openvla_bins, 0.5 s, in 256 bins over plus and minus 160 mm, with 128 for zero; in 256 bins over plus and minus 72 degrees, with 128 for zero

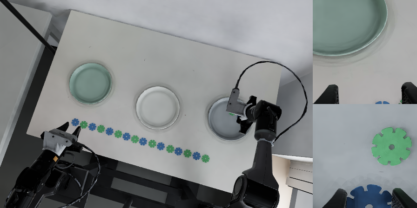R 338 51 930, 1 16 99, 35 -93 15, 31. L -301 87 843, 28 -63 72, 95 31 -9, 43. Camera 986, -1 -16 -99

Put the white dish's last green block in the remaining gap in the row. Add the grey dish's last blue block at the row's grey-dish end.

128 128 128 128 128 128 67 117 131 135 135 124 126 117
